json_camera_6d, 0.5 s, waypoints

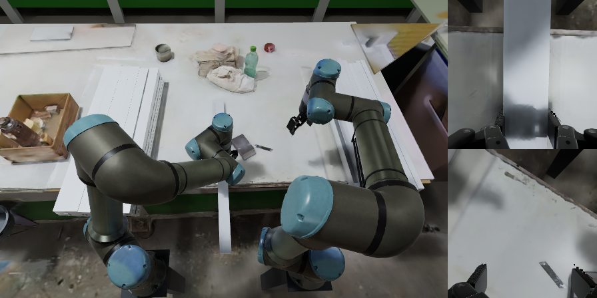R 309 -82 1034, -2 52 86, -85 44 -29, 87. L -11 64 1173, -2 52 85, -100 2 -4, 46. Camera 1059, 2 -52 -86
{"right": {"position": [0.309, -0.082, 1.034], "rotation": [0.526, 0.734, -0.430, -0.850, 0.441, -0.287], "gripper": 0.087}, "left": {"position": [-0.011, 0.064, 1.173], "rotation": [0.040, 0.855, -0.517, -0.999, 0.022, -0.041], "gripper": 0.046}}

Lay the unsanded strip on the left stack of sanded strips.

{"right": {"position": [0.309, -0.082, 1.034], "rotation": [0.528, 0.732, -0.430, -0.849, 0.442, -0.288], "gripper": 0.088}, "left": {"position": [-0.018, 0.038, 1.139], "rotation": [0.034, 0.858, -0.512, -0.999, 0.020, -0.033], "gripper": 0.006}}
